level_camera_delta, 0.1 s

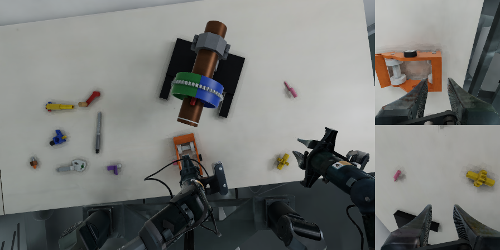R 326 564 -54, -8 94 32, -23 29 -93, 35. L 8 606 -151, 0 100 0, 23 0 -97, 33. Camera 696, -1 100 2, 100 1 0

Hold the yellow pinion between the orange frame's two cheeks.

R509525475489511508501 L500500500500500500501
